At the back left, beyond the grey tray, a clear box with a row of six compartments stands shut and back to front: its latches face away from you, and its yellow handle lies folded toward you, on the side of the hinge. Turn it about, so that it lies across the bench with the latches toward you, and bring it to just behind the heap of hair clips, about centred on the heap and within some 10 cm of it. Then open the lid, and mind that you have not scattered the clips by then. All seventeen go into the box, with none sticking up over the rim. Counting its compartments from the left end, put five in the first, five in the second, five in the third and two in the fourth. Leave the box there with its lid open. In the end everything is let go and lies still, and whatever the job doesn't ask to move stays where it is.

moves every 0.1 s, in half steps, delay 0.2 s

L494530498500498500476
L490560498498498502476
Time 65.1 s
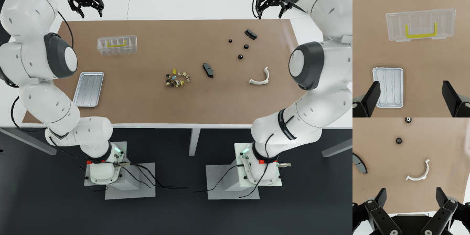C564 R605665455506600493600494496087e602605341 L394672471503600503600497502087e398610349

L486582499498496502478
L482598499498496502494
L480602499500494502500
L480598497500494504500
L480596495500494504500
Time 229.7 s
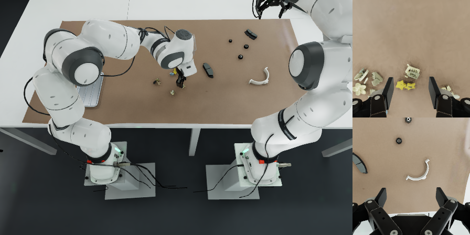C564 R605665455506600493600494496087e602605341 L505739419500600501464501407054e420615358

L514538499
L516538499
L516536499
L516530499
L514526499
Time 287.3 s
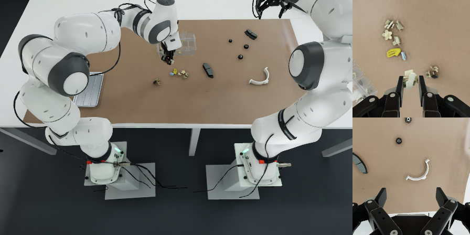C564 R605665455506600493600494496087e602605341 L489711436500600503456503410025e413610347

L514532604492552502490
L512532604492552504490
L512532604494552504490
L512536604494550504490
L510538604494550504490
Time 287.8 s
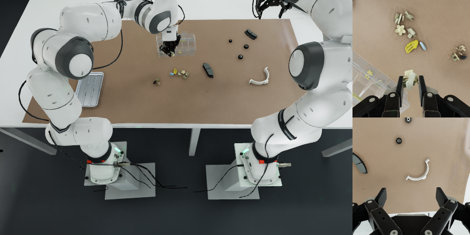C564 R605665455506600493600494496087e602605341 L490713451501600503428503431025e411616363

L510540604494550504490
L512542604494550504490
L512546604494550506490
L512548604496550506490
L512550606496548506490
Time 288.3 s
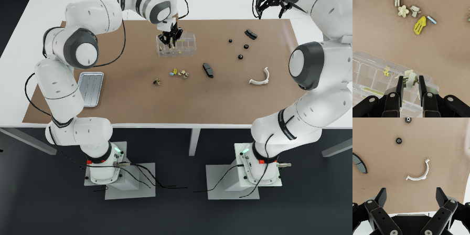C564 R605665455506600493600494496087e602605341 L490713467502600502409503459025e411624376

L510560598496544506490
L507566588496538506490
L504564566496524506490
L502568550496512508490
L498568540496504508490
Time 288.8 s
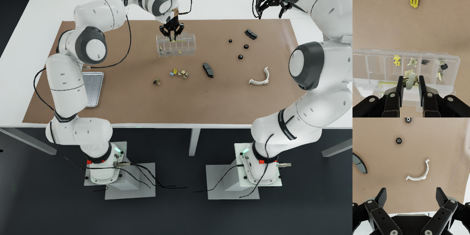C564 R605665455506600493600494496087e602605341 L492716481503600502401504490025e414635387

L495568534496500510490
L493560528496498510490
L493560524498498510490
L493560524498498510490
L491560522498498508490
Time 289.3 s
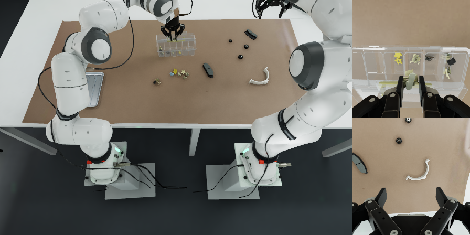C564 R605665455506600493600494496087e602605341 L493721485504600500400504494025e415640391

L493562524498498508490
L493564526498498508490
L495562526500496508490
L495556524500496508490
L497552524500496508490
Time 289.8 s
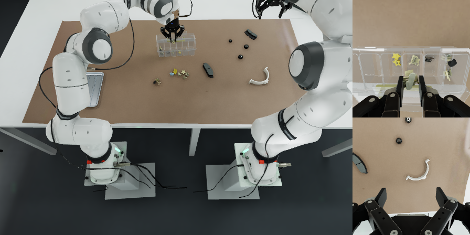C564 R605665455506600493600494496087e602605341 L492723485503600499400503494025e415641392

L497548524500496508490
L497546524502496508490
L497546524500496508490
L497548522500496508490
L497548522500496508490
L495548522500496508490
L495548522500496508490
L495548522500496508490
L495548522500496508490
L495548522500496508490
L499544518500496506490
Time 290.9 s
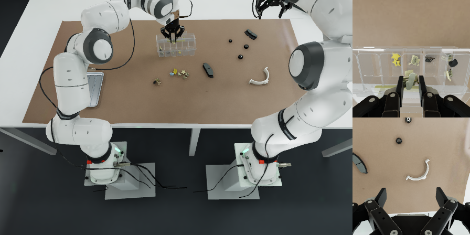C564 R605665455506600493600494496087e602605341 L492724485503600500400503495025e416642392

L502534512
L502520508
L498506506
L494500504
L494500502
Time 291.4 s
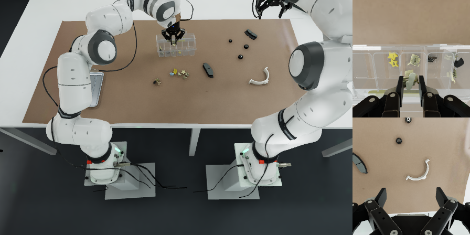C564 R605665455506600493600494496087e602605341 L492730488500600500400500495025e418646394

L494502500
L494502498
L494502498
L494502498
L494502498
L494502498
L494502498
L494502498
L496502500
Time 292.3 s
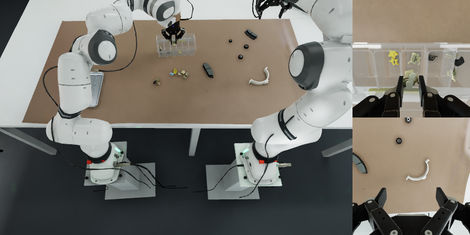C564 R605665455506600493600494496087e602605341 L492730488500600500400500494025e418646395

hold
hold
hold
hold
L500500500500500498514
L500500500500500498507
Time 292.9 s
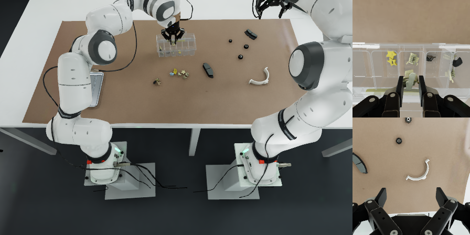C564 R605665455506600493600494496087e602605341 L492730488499600500400499493025e418646395

L500500500500500498507
hold
hold
hold
hold
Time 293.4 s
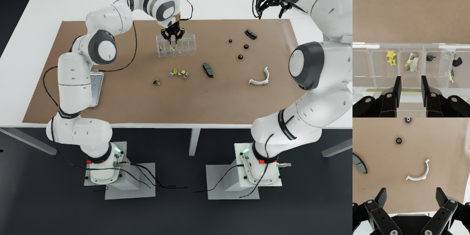C564 R605665455506600493600494496087e602605341 L492730488499600500400499493032e418646395

hold
hold
hold
hold
L504500498
L504482496
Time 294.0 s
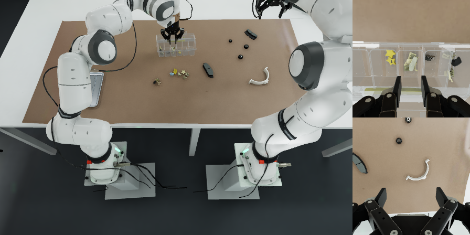C564 R605665455506600493600494496087e602605341 L491730488500600500400500493032e418646395

L504464496
L509464484498484500500
L515468473498468502500
L518478459496456502500
L520482449496450504500
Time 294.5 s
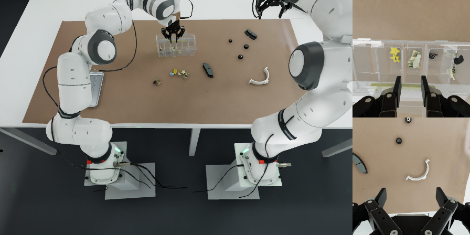C564 R605665455506600493600494496087e602605341 L493728489501600501401501489032e418646394

L520484443496448504500
L518486441498446506500
L514486445500446506500
L512486448500446506500
L512486450500446504500
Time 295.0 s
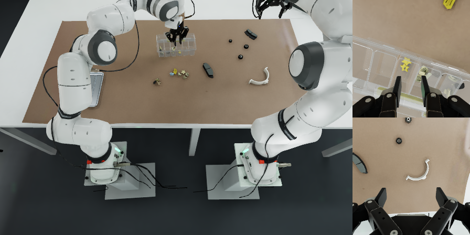C564 R605665455506600493600494496087e602605341 L499727482502600499409501458032e419644393

L510486452500446504500
L510488454502446504500
L510488452502446504500
L512488452502444504500
L512488452502444506500
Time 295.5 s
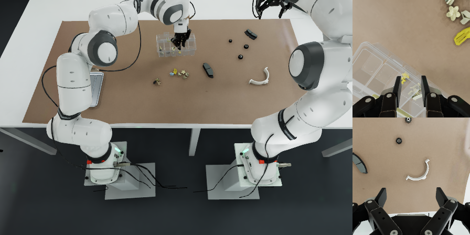C564 R605665455506600493600494496087e602605341 L504727474502600499429501430032e421640389

L512486452502444506500
L512486452502446504500
L512486454502446504500
L510486454502446504500
L510486454502444504500
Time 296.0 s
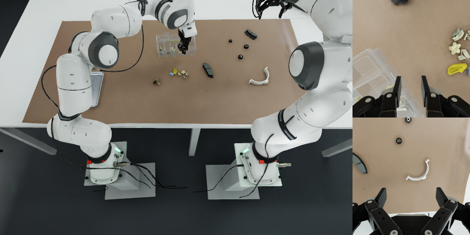C564 R605665455506600493600494496087e602605341 L510727467501600499457500410032e424637386

L510486454502444504500
L510486454502444504500
L510486454502446502500
L510486454502446502500
L510486454502446502500
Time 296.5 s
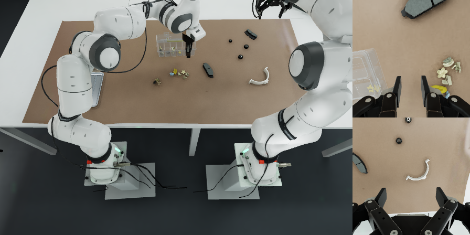C564 R605665455506600493600494496087e602605341 L515727460501600499491499400032e426634382

L508490458502444504500
L506492460502444504500
L507500462502448502500
L505506466502450502500
L499520470502466502500
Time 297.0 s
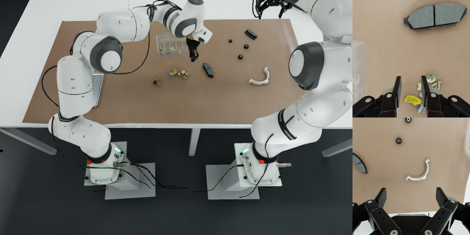C564 R605665455506600493600494496087e602605341 L520727453501600499526499403032e429632379

L495528474502480502500
L493532478500490502500
L491520484500494502500
L492518490
L494516494
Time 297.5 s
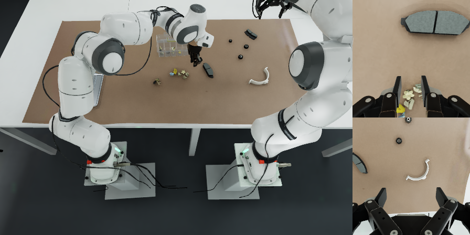C564 R605665455506600493600494496087e602605341 L521733449501600499541499409032e430632378

L496516496
L498518496
L500520496
L500522498
L502522498
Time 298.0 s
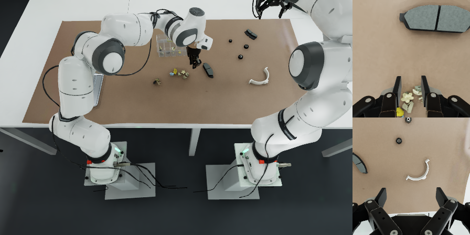C564 R605665455506600493600494496087e602605341 L521736448500600499542499409032e430632378

L500518500
L500510500
L500506500
hold
hold
